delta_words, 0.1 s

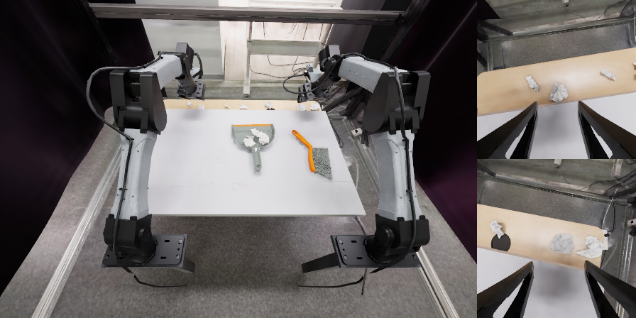R 312 496 688, -11 87 48, 98 0 22, 75. L -186 495 692, 6 88 48, 99 2 -15, 60. Camera 553, 1 81 58, 100 -1 0

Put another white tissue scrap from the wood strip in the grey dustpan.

R down 2 away 1 cw 1 tipright 1 open 1 L right 4 down 8 cw 1 tipright 1 open 1
